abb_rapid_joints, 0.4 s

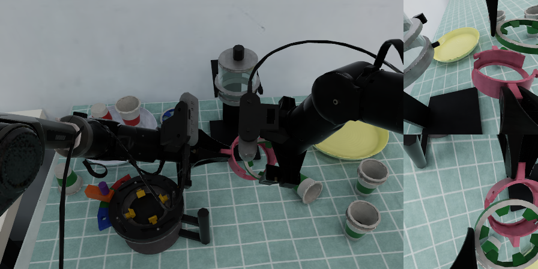R joints 31 111 -84 4 45 -56, 381 -38 134, 28 30 -91, 96 -10 26, 76. L joints -12 129 -74 89 -58 -25, 419 37 102, 11 -92 -39, -95 1 -30, 10. Camera 17 49 586, 68 4 -73, 1 -100 -4
T_ROB_R: MoveAbsJ [30.7,111.1,-84.1,4.2,45.1,-55.7], vmax, fine, tool0;
T_ROB_R: g_MoveTo 76.2;
T_ROB_L: MoveAbsJ [-12.0,128.9,-74.0,89.1,-58.4,-25.0], vmax, fine, tool0;
T_ROB_L: g_MoveTo 9.9;

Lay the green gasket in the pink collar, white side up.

T_ROB_R: MoveAbsJ [29.6,117.1,-90.7,1.8,44.9,-59.7], vmax, fine, tool0;
T_ROB_R: g_MoveTo 69.7;
T_ROB_L: g_MoveTo 0.0;
